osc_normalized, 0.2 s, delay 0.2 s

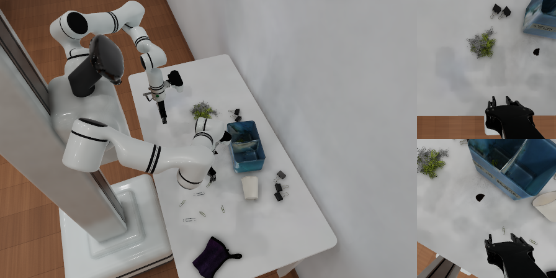R 306 -156 61, -2 4 -100, 52 -85 -5, 61. L 221 163 96, 0 0 -100, 0 -100 0, 35. Camera 129 -678 1088, 20 54 -82, 94 -34 0

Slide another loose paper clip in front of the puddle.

[0.000, -0.001, -0.062, 0.000, 0.000, 0.000, -1.00, 0.000, 0.000, 0.000, 0.000, 0.000, 0.000, -0.08]
